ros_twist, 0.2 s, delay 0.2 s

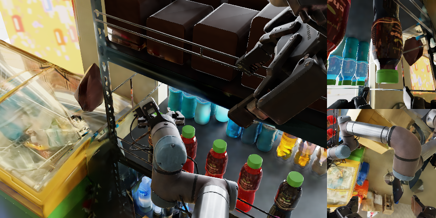R 255 -17 739, 49 34 -80, -61 79 -4, 88. L 745 -269 261, 81 -48 -33, 52 85 3, 59. Camera 65 233 965, 61 -47 -63, -61 -79 0

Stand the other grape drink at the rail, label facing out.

right_twist: {linear: {x: 0.000, y: 0.000, z: 0.000}, angular: {x: 0.00, y: 0.00, z: 0.00}}
right_gripper: {position: 0.088}
left_twist: {linear: {x: -0.110, y: 0.046, z: -0.004}, angular: {x: 0.05, y: 0.03, z: -0.38}}
left_gripper: {position: 0.059}
